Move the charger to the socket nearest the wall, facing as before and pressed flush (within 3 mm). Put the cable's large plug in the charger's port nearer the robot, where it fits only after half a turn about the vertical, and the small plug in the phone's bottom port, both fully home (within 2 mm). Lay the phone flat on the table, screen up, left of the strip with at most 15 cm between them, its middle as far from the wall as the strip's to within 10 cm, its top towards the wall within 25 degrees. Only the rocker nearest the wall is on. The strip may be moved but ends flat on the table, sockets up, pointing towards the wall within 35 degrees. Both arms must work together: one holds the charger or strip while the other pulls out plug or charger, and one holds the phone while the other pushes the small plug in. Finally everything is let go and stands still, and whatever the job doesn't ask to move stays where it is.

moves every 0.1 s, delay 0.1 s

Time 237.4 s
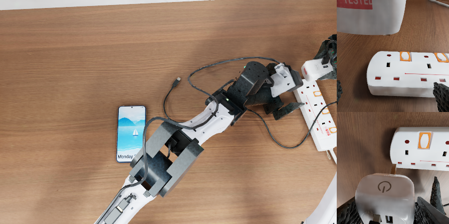C569 R600701360472596505522512403049 L590715349593531520522497402089

R499524499495497501490
R499526498495497501490
R498528497495497501490
R497530495495497501490
R496531494495497501490
R495528494495497501490
R495523494496497501490
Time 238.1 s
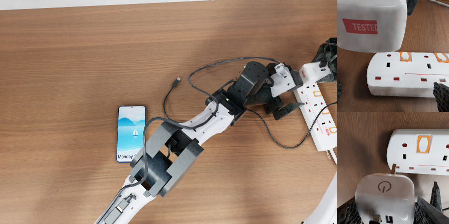C569 R600705359472596504522510403049 L590715349593531520522497402089

R495520496497497501490
R495518496497497500490
R496514497498497500490
R496513497498497500490
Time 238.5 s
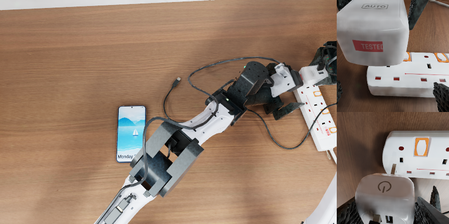C569 R600708358471596503522509403049 L590715349593531520522497402089

R496511497498497500490
R496510497498497500490
R497510497498497500490
R497510497498497500490
R497510497498497500490
R497510497498497500490
R497510497498497500490
R497510498498497500490
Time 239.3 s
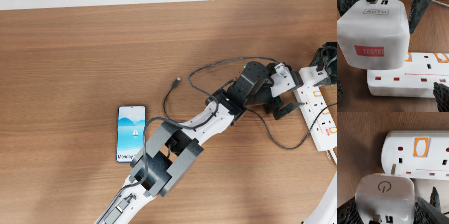C569 R600709358471596502522509403049 L590715349593531520522497402089

R498508499
R499507499
R500507499
R499507499
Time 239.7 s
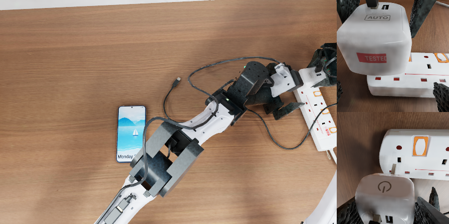C569 R599710358471596501524508403049 L590715349593531520522497402089

R499506500
R500506500
R500506500
R500506500
R500506500
R500506500
R500506500
R500506500
R500506500
R500506500
R500506500
R499506500
R499507499
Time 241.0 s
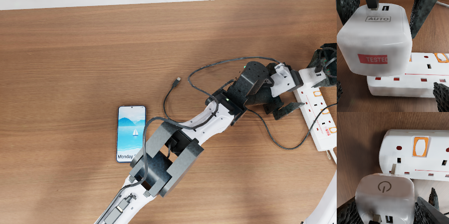C569 R599710358471596501525508403049 L590715349593531520522497402089

R499508498
R498509497
R498507497
R498505498
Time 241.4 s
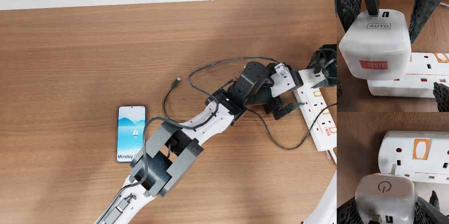C569 R599711358471596501525508403049 L590715349593531520522497402089

R499503499
R500502499
R500502499
R499502499
R500502499
R500502499
R500502499
R500502499
R500502499
R500502499
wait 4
R499502500
R499503499
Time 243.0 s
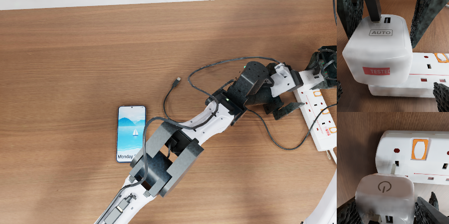C569 R598712357471596500525508403049 L590715349593531520522497402089

R499503499
R499503499
R498502499
R498502499
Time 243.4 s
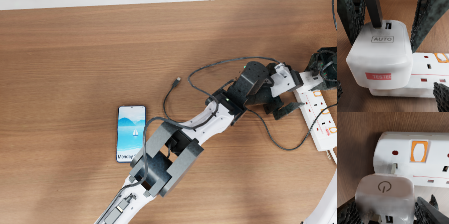C569 R598714357471596500525507403049 L590715349593531520522497402089

R498502499
R498503498
R499502499
R499503499
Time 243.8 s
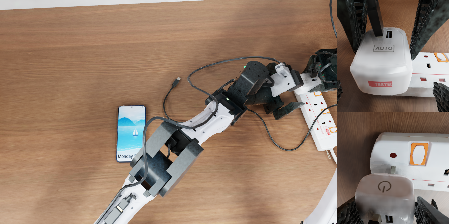C569 R598716356471596499525507403049 L590715349593531520522497402089

R499506500
R500513497499500500490
R501519494496500499490
R502524489493500499490
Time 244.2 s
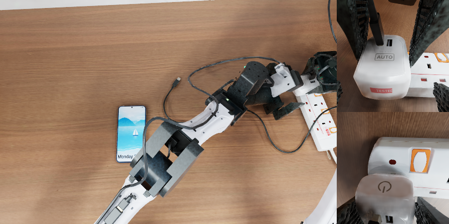C569 R598718357471596500525507404049 L590715349593531520522497402089

R502530485491500498490
R503534482489500498490
R503536480488500498490
R503537479487500498490
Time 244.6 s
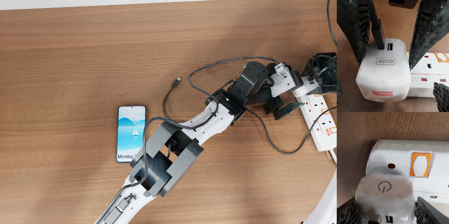C569 R598719356471596500525507404049 L590715349593531520522497402089

R503538478486500498490
R504540478486500497490
R504543476485500497490
R504545475484500497490
R505547474483500497490
R505548473483500497490
R505547473483500497490
R505547473483500497490
R505547473483500496490
R505548473483500497490
R505547473483500497490
R505547473483500497490
R505548473483500496490
R505548473483500497490
R504534479487500497490 L500500500500500500486
R503520485491500498490 L501501500500500500486
R503515487492500498490 L502501500500500500493
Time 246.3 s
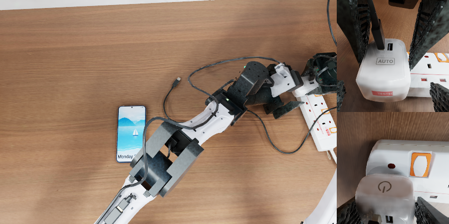C569 R598719356471596500525507404049 L590715349593531520522497402079

R501504492495500499490 L504503501
R501490499499500500490 L506505501
R500488500 L504508500
R501488502 L506511499
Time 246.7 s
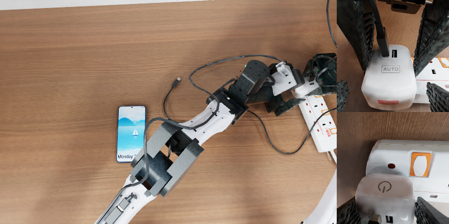C569 R598719355471596498526506404049 L591714350593530520522498402076

R502489506 L508511498
R502490505 L508510498
R502490505 L507509496
R502490505502501499514 L505507497
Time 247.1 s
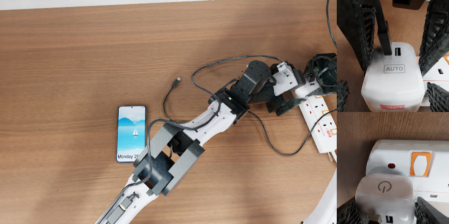C569 R598719355471596497526505404049 L592716350593530520521498402076

R502490505502501499508 L504506497
R502490505 L503506498
R501491505 L502506497
R501491505 L502507497
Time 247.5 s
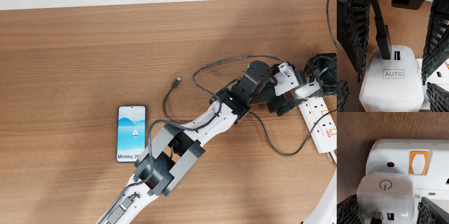C569 R598719355471596497526505404057 L593716350593529520521498402076

R501491505 L502507497
R501491505 L502507497
R504491505502504500500 L502507497
R506492506502506500500 L502507497
R513493508502513500500 L502506497
R519495509501519501500 L502506497
R521497509501521501500 L501504498
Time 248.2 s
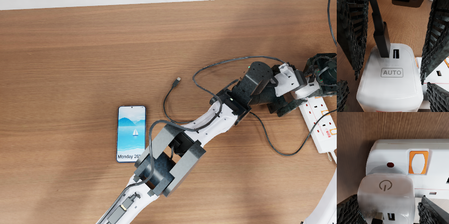C569 R598719355471596498522505403057 L593716350593530520522498402076

R523499508500522501500 L500503499
R518502506500518502500 L500503500499500501461
R511504505500513502500 L500503499499500501461
R507506504500509502500 L500503499500500501482
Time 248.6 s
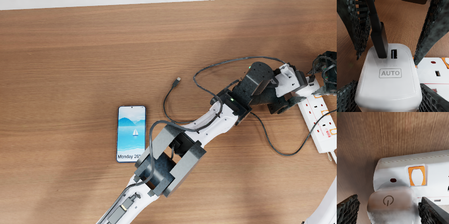C569 R604719357472596503506505400057 L593716350593530520522498402052

R505507503500507502500 L500504499499500500487
R504506502500505502500 L499511498498500502487
R503505501499504502500 L498518496497500503487
R503505501499504502500 L497522495496500503490
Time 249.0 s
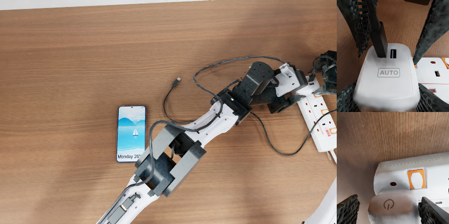C569 R604719357472596505503506400057 L593716350593531521522498403050

R503505501499504502500 L497522496496500503490
R503505501499504502500 L496526495496500504490
R503504501500504502500 L495529495495500505490
R503504501500503502500 L495532494495500505490
R502504501500503502500 L494535494495500505490
R502503501500502502500 L494538494494500506490
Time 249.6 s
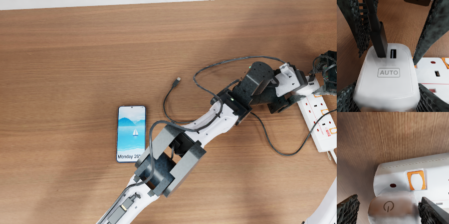C569 R605720357472596505501505400057 L593716350593531521522498403050

R502503501500502502500 L493540493494500507490
R502503501500502502500 L493540493494500507490
R502502501 L493540493494500507490
R502501501 L493540493493500507490
R502500501 L493540493493500507490
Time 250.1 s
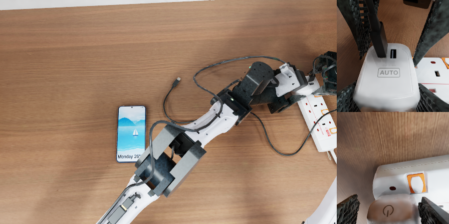C569 R605721357472596504501505400057 L593716350593530521522498403050

R502499501 L493539493494500506490
R503498501 L493539493494500506490
R503498501 L493541493493500507490
R503498501 L493541493493500507490
R503498501 L493540493493500507490
R503498501 L493539493494500506490
R502498501 L493539493494500506490
R503498501 L493540493493500507490
R502498501 L493540493493500507490
R502499501 L493540493493500507490
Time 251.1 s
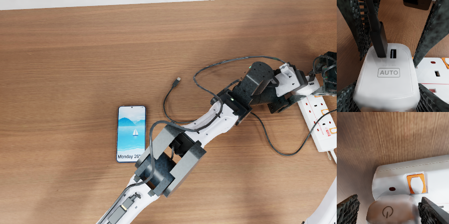C569 R605721357471596504500505400057 L593716350593530521522498403050

R502499501 L493539493494500506490
R502499501 L493539493494500506490
R502499501 L493541493493500507490
R502499501 L493540493493500507490
R502498501 L493540493493500507490
R502499501 L493539493494500506490
R502499501 L493539493494500506490
L493540493493500507490
L493540493493500507490
L493540493493500507490
L493539493494500506490
R501499501 L493539493494500506490
R501498501 L493540493493500507490
R500498501 L493540493493500507490
R500498501 L493540493493500507490
R501499502 L493539493494500506490
R501499502 L493539493494500506490
R501500503501500501500 L493540493493500507490
R501501504 L493540493493500507490
R501502503 L493540493493500507490
R501504502 L493539493494500506490
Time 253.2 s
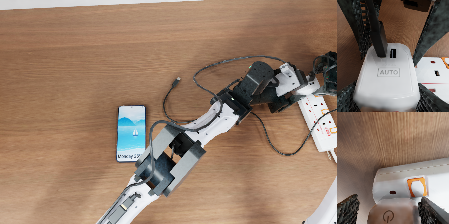C569 R605722357470595505499505400057 L593716350593530521522498403050

R500508500500500500500 L493539493494500506490
R500513497498500500500 L493540493493500507490
R500519494496499499500 L493541493493500507490
R500525490493499499500 L493540493493500507490
R499526489492499499500 L493539493494500506490
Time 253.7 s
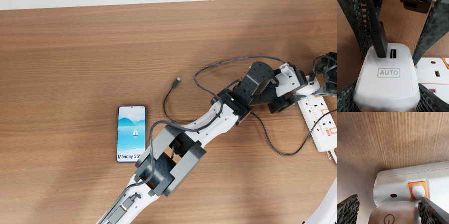C569 R606722357469595505499505400057 L593716350593530521522499403050

R499528488492499499500 L493539493494500506490
R499528488492499499500 L493540493493500507490
R499528488492499499500 L492540493493500507490
R499516492494499500500 L493540493493500507490
R498505495497499500500 L493539493494500506490
R498494499499499500500 L493539493494500506490
R498483502502499500500 L493540493493500507490
R500484504 L493540492493500507490
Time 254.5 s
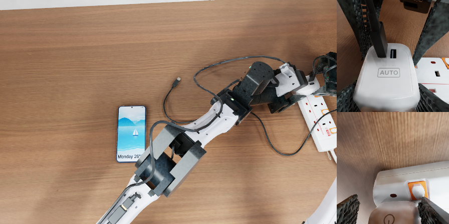C569 R606722357469595505499504400057 L593716350593530521522499403050

R500487504 L493540493493500507490
R500488504 L493540493494500506490
R500489504 L493539493494500506490
R500488503502497498500 L492540493493500507490
R501487503501495497500 L492540493493500507490
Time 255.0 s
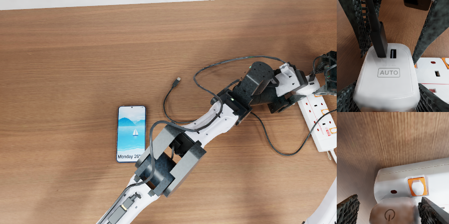C569 R606721357469595504499504400057 L593716350593530521522499403050

R504485503500489494500 L493540492493500507490
R506487502498483490500 L493540492493500507490
R508489502497479487500 L493540493494500507490
R510490500496477485500 L493540493494500506490
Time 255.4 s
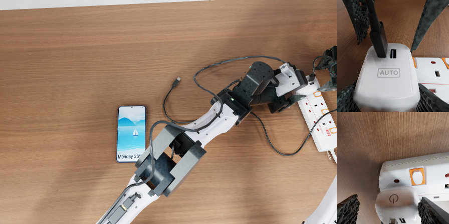C569 R607716358472596501505503400057 L593716350593530521523498403050

R508484502498479482500 L493539493494500506490
R507477504500482481500 L492541492493500507490
R504471503502487481471 L493541492493500507490
R502467503503491482471 L493540492493500507490
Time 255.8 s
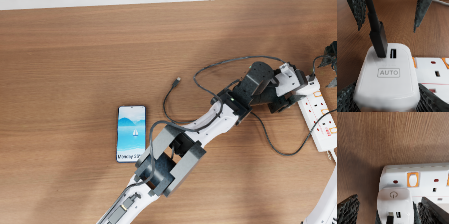C569 R610711360485599496521499402050 L593716350593530521523498403050

R500469500504494485486 L492540492493500507490
R499465500505495487500 L493540492493500507490
R498468498505496490500 L493540492493500507490
R498476498503497493500 L493540492493500507490
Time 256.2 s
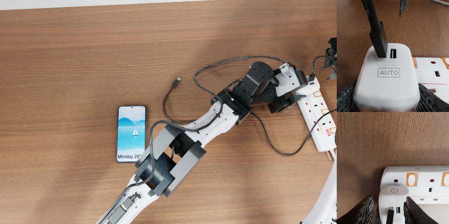C569 R611707360496600497525498403029 L593716350593530521523498403050

R497484497501497495500 L493540493494500506490
R497486497501497495500 L493540493494500506490
R497486498501497495500 L493540492493500507490
R496486497501497496500 L492540492493500507490
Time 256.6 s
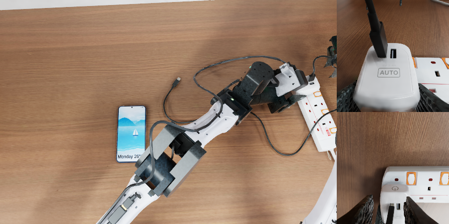C569 R611705360498600498525499403029 L593716350593530521523498403050

R496486497501497496500 L493540492493500507490
R496486497501497496500 L493540492493500507490
R496486497501497496500 L492540492494500507490
R496486497501497496500 L493540492494500507490
R496486497501497496500 L493540492493500507490
R496487497501498497500 L492540492493500507490
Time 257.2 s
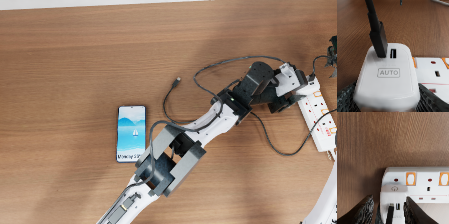C569 R611704360499600498525499403029 L593716350593530521523498403050

R497489499501498498500 L492540492493500507490
R499495499 L493540492493500507490
L493540492493500507490
L493540492493500507490
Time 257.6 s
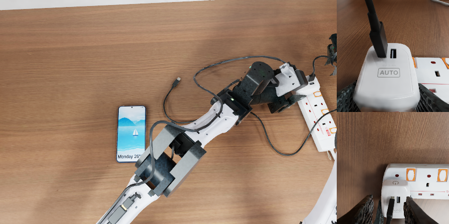C569 R610702360501600500526500404029 L593716350593530521523498403050

R498501499 L493540492494500507490
R496502499499499499500 L493539493494500506490
R489506496497499499500 L493540492493500507490
R484509496496499500500 L492540492493500507490
R482512496496499500500 L493540492493500507490
R484512497497501500500 L493540492493500507490
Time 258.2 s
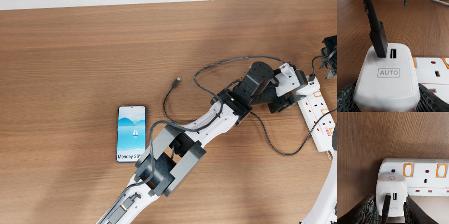C569 R607704359501600495529495404029 L593716350593530521523498403050

R489509498 L492540493493500507490
R492506498 L493540492494500506490
R494504499 L493539492494500506490
R494504499 L492541492493500507490
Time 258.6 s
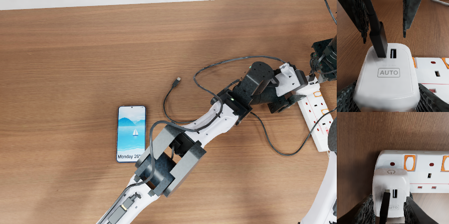C569 R603708358501600493530493405029 L593716350593530521523498403050

R495503499 L492541492493500507490
R496505499 L493540492493500507490
R497506500 L493540492493500507490
R497505500 L493540492493500507490
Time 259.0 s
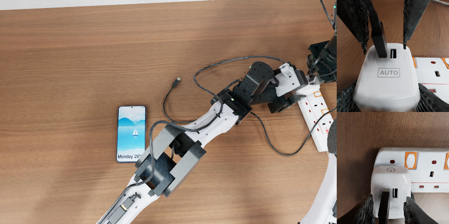C569 R601710357501600493529493405029 L593716350593530521523498403050

R497504500 L493540492494500507490
R498502500 L493540492494500507490
L492540492493500507490
L493540492493500507490
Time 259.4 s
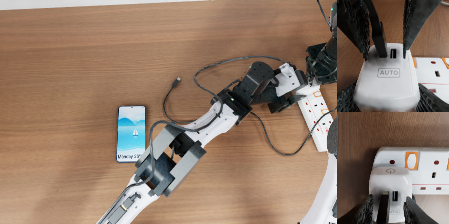C569 R601712357501600493529493405029 L593716350593530521523498403050

L493541492493500507490
L493540492493500507490
L493540492493500507490
L493540493494500507490
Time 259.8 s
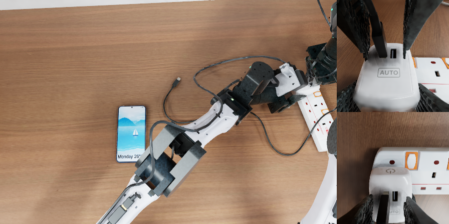C569 R601712357501600493528493404029 L593716350593530521523498403050

L493539493494500506490
L493539492494500506490
L492540492493500507490
R499501500499499500471 L492541492493500507490
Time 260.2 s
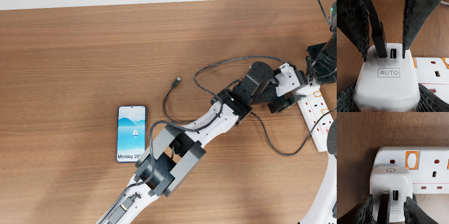C569 R601711357501600493528493404029 L593716350593530521523498403050

R499501500499499500471 L492541492493500507490
R500500500499499500491 L493540492493500507490
R500500501500500500494 L493540492493500507490
R500500501500500500494 L492540493493500507490
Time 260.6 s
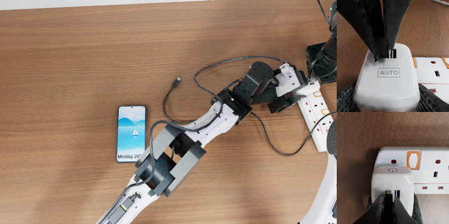C569 R600711357502600494528493404007 L593716350593530521522499403050

R500501500500500500494 L493540493493500507490
R500498501 L493540493493500506490
R500494501501500500494 L493539493494500506490
R501487504504500499494 L493540492493500507490
R502480507506500499494 L492540492493500507490
R502473508507500499494 L492540493493500507490
R503465511510500498494 L492540492493500507490
R503463513511500498494 L493540492493500507490
R503461514512500498494 L493540492493500507490
R503461514512500498494 L493540493493500507490
R503464513511500498494 L493539493493500506490
R502480508506500499494 L493539493494500506490
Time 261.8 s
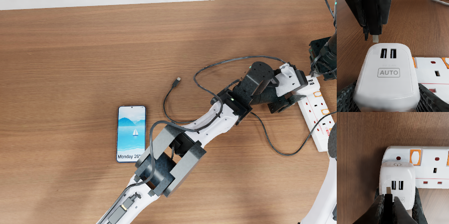C569 R601704359503600501528500404007 L593716350593530521522499403050

R501496504 L493540493493500507490
R501500504 L492541492493500507490
R501500504 L493540493493500507490
R501500504 L493540493493500507490
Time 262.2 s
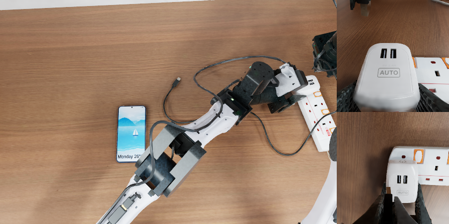C569 R601700360504600504528502404007 L593716350593530521522499403050

R501500504 L493539493494500506490
R501500504 L493539493494500506490
R501502503 L492541492493500507490
R501503502 L492540492493500507490
R501503502 L492540493493500507490
